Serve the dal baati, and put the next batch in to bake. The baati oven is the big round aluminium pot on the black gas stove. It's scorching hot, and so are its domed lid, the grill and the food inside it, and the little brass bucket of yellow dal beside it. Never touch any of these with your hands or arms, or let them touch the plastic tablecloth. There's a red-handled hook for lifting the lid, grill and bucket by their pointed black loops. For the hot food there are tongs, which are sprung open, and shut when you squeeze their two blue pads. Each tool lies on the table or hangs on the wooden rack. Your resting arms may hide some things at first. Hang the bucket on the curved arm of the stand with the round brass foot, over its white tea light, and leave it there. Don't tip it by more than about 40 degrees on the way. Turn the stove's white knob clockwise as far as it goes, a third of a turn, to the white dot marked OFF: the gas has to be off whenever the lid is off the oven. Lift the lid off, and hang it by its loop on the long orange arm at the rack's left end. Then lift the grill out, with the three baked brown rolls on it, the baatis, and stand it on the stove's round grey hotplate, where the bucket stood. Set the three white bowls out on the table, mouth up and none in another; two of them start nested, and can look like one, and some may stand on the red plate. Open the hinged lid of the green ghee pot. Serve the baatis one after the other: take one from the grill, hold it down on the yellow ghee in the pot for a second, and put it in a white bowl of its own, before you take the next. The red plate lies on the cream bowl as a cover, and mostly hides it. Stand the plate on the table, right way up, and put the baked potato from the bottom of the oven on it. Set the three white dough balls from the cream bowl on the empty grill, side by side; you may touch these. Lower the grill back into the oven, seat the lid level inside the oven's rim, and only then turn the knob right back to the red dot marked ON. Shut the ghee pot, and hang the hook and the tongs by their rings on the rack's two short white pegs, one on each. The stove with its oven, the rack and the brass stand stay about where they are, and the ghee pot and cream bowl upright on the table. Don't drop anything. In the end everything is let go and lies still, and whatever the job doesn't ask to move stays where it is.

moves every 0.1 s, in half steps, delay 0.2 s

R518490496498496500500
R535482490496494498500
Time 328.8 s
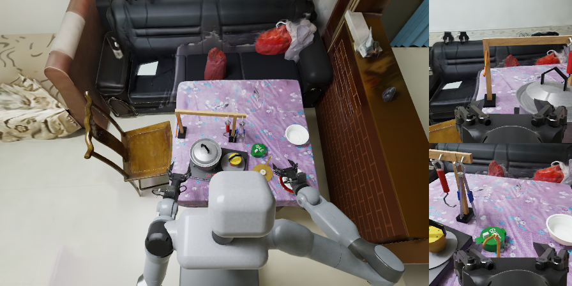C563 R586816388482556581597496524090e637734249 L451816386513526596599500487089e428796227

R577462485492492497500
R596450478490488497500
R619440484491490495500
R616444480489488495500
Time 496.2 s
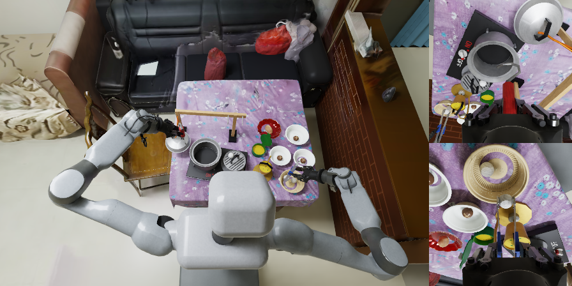C563 R598815374443573539441498419037e640730257 L455770409552582525462496592022e375692309

R416414506504482500490
R413420511504484500490
R401432514502482500490
R394442519502480500490
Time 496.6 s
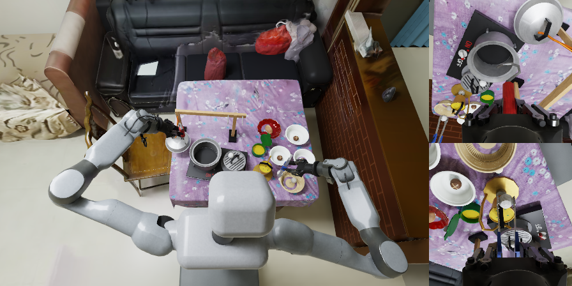C563 R582798374440573534450498414037e640731260 L455770409552582525462496592022e375692309

R391470533502480500490
R391492547502478500490
R393518551500480500490
R398534555500482500490
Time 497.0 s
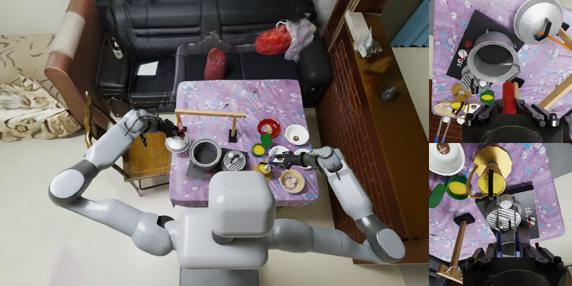C563 R562791381436572527461499408037e642731274 L455770409552582525462496592022e375692309

R402546552498482500490
R404548554498482500490
R415556549498484500490
R424564541498486500490
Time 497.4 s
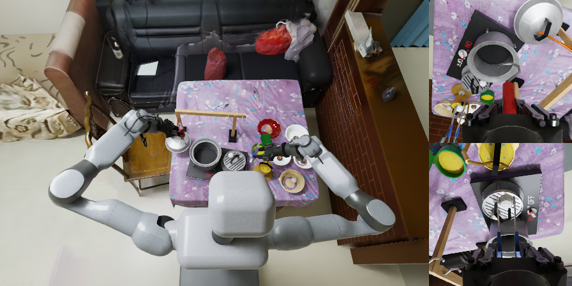C563 R541799394433572519472500404037e640731300 L455770409552582525462496592022e375692309

R456566521498492500490
R480562504
R498550498
R500540496
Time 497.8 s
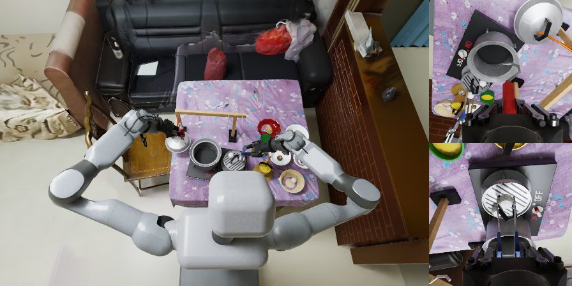C563 R534810398432572516477500403037e637732312 L455770409552582525462496592022e375692309

R500522498500500498514
R500510498500500498509
R498502500500500500505
hold
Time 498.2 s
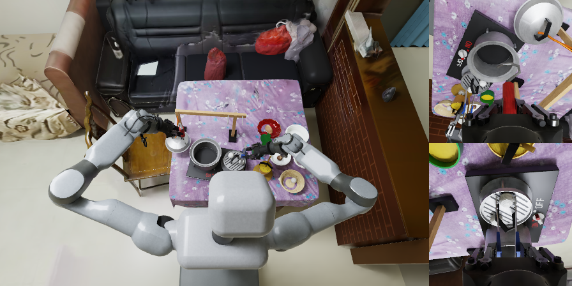C563 R534814398433572515477499403046e636733313 L455770409552582525462496592022e375692309

hold
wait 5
R500478500
R500456500
R517430504502508500500
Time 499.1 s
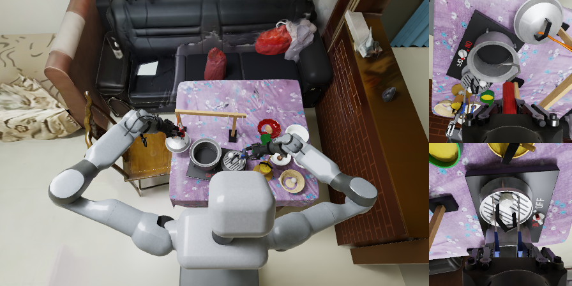C563 R534814397433573515477498403046e636733312 L455770409552582525462496592022e375692309

R537420506502514500500
R579426505502528502500
R613436504504542502500
R633448500502550500500
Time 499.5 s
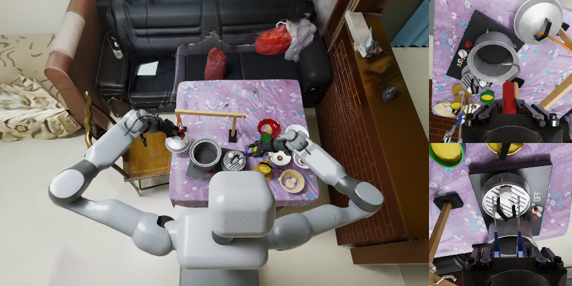C563 R544800398436572524463498407046e640731300 L455770409552582525462496592022e375692309

R632450496502550500500
R634458496502550500500
R636466494502552500500
R636496490502558500500
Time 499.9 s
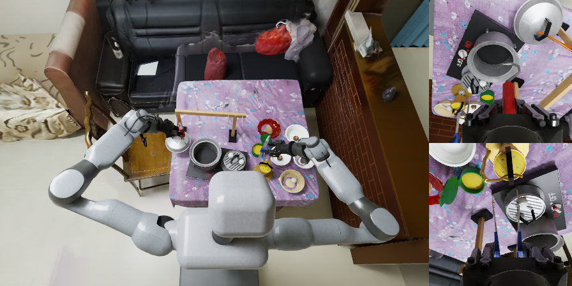C563 R567792398446573543436499423046e642731280 L455770409552582525462496592022e375692309

R631522486504562500500
R616558474500564500500
R601574470498566502500
R575578457498568502500
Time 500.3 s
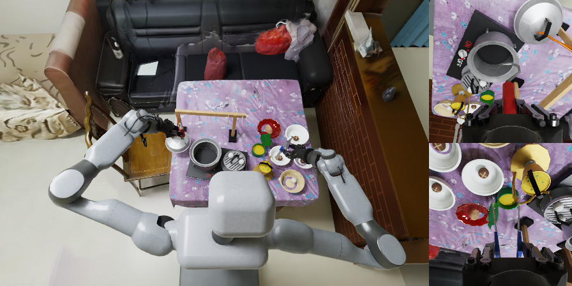C563 R597798396475572565407500464046e640733259 L455770409552582525462496592022e375692309

R560576448498568500500
R541574441498566502500e499486492
R537572439498566502500e509484523
R526576434496562502500
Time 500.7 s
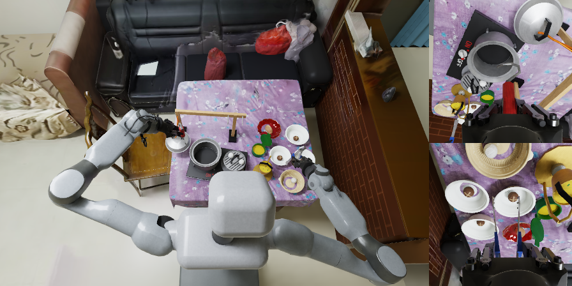C563 R611809389507570571401500510046e639733254 L455770409552582525462496592022e375692309

R519570441496558502500
R507554457496542500500
R499538472496528500500
R495520489498512500500
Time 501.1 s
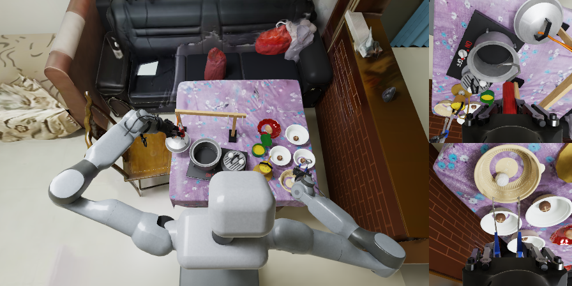C563 R619822377536571560415499552046e641731263 L455770409552582525462496592022e375692309

R492506501
hold
hold
hold
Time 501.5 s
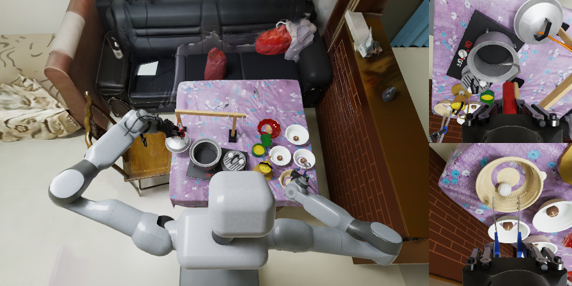C563 R618825376539572557418499557046e642731270 L455770409552582525462496592022e375692309

R502512500
R504526498500502500500
R503540496
R500544498
R498538498
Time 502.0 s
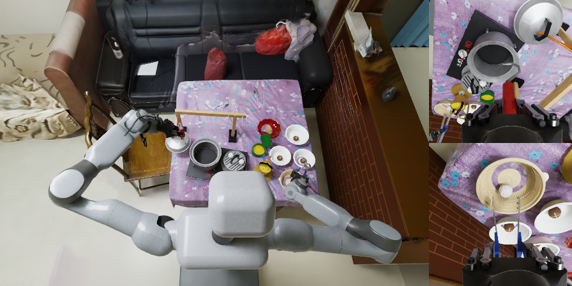C563 R619829376540572557418499558046e642731273 L455770409552582525462496592022e375692309

R498530498
R498516500
R498506500
R498500500500500500482
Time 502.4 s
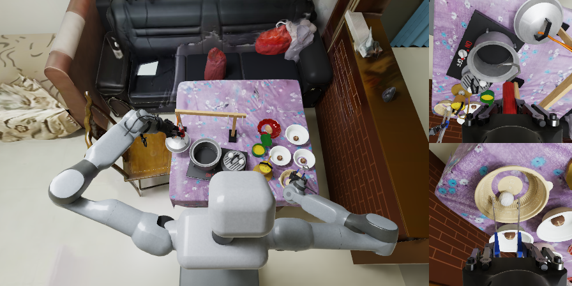C563 R619835375540572557418500558046e643731278 L455770409552582525462496592022e375692309

R500500500500500500482
R500500500500500500487
R498500500500500500491
R498500500500500500491
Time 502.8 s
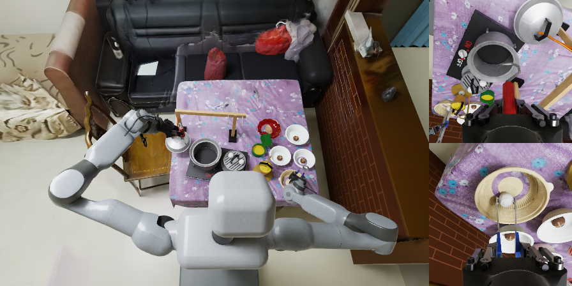C563 R619835375540572557418500558039e643731278 L455770409552582525462496592022e375692309

R500500500500500500491
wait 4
R500484500
R500468500
R486442514
R473428523
R453418542
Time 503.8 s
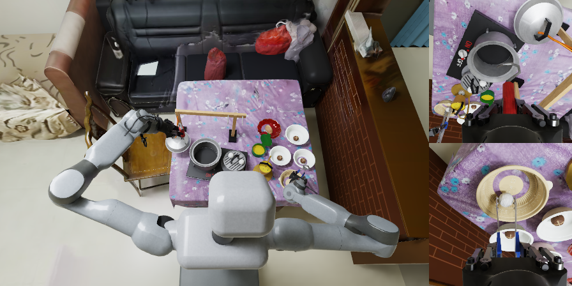C563 R619830375541573555419501558039e643731277 L455770409552582525462496592022e375692309

R442416549504500502490
R430412557
R428414557
R424414556
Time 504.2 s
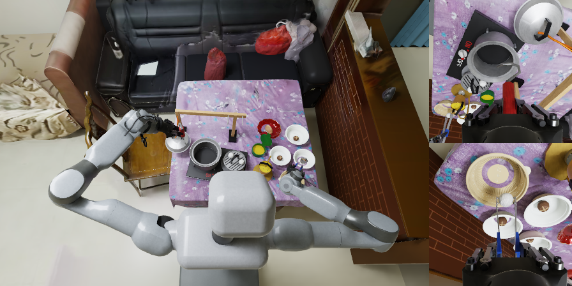C563 R610815382541573555420501560039e642730284 L455770409552582525462496592022e375692309

R422416554
R423426546504494500490
R430434537504492500490
R433438530504492498490
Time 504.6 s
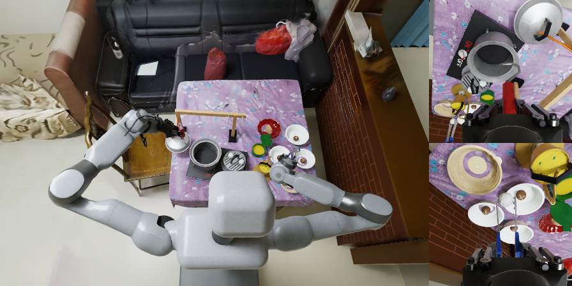C563 R595801390540573555419499559039e639724301 L455770409552582525462496592022e375692309

R431438531504492498490
R414450524502486498490
R402460520504484498490
R393482511502484498490e422420586
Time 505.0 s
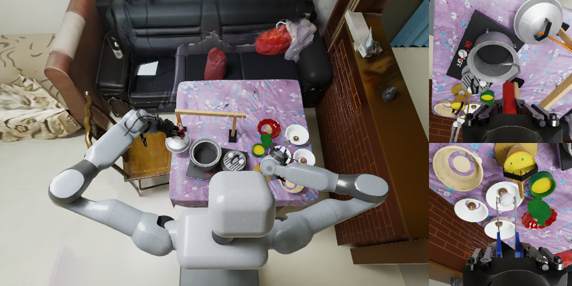C563 R581791394537573557416499555039e631709317 L455770409552582525462496592022e375692309

R388500506502482498490e410426587
R391514501502478496490
R393524495500478496490
R392534491500480498490e397466577
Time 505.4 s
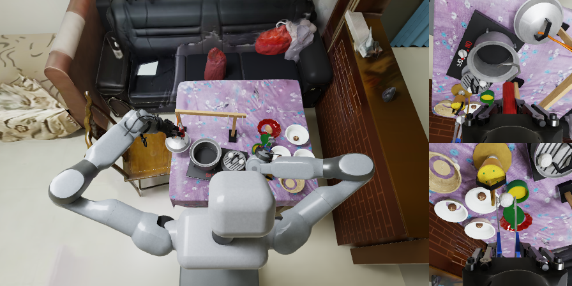C563 R560791395531572562411499546038e616697333 L455770409552582525462496592022e375692309

R392538491500480498490e388466572
R398538490500478496490
R398542488500478498490
R414550488500482500490
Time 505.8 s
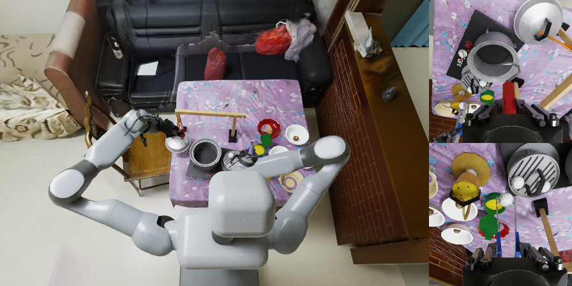C563 R537799393522572566405499532038e597696349 L455770409552582525462496592022e375692309

R430558488498486498490
R462562486496492500490e478574535
R483556492
R497544494
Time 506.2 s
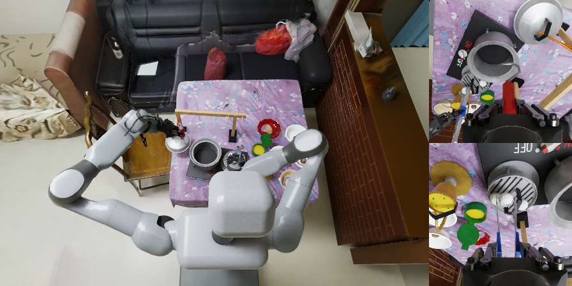C563 R526807392517571568403500524038e588705357 L455770409552582525462496592022e375692309

R502536496
R500518498498502500514
R502508498498502500508
hold
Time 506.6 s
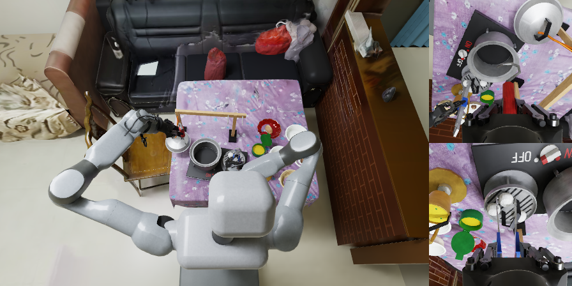C563 R526814391517572567403500525044e588713359 L455770409552582525462496592022e375692309

hold
hold
hold
hold
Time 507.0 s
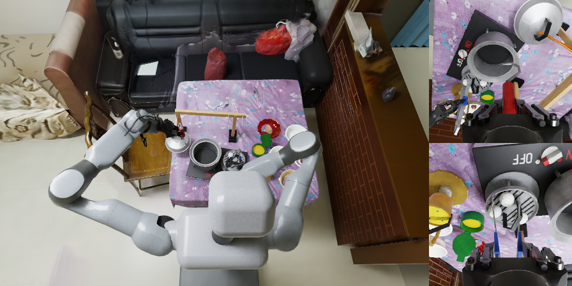C563 R526814391517572567403500525047e590713358 L455770409552582525462496592022e375692309

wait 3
R500480500500492500500
R498462498500482500500
R501438506502478500500
R502424516502476500500e564432444
R505432560502486502500e550436450
R512446599
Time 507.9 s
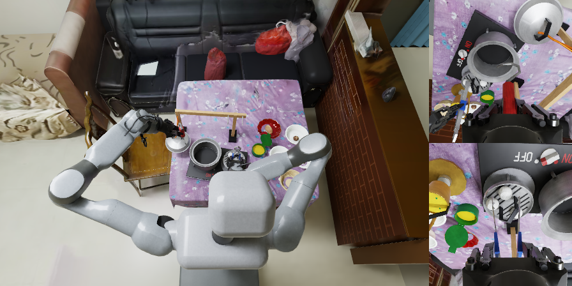C563 R524803393504573568400500506047e598707353 L455770409552582525462496592022e375692309

R522488618
R528524615
R536562600e499524510
R537578590e490530517
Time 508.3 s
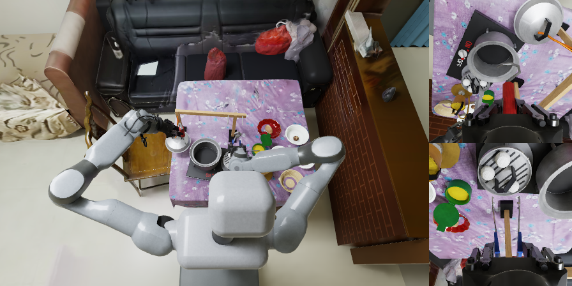C563 R526801413503572570400499505047e602704349 L455770409552582525462496592022e375692309

R535588570
R533592554
R526578533
R521558520
